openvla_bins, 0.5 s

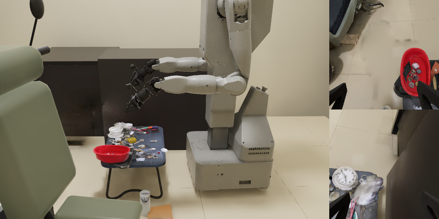R -241 -199 2228, -78 57 27, -7 -50 86, 89. L -203 -3 1660, -77 64 7, -7 -19 98, 89. Base. Head 0 75. Camera 943, 0 -94 -34

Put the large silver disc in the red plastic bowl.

128 128 128 128 128 128 253 128 128 128 128 128 128 252 148 128 128 128 128
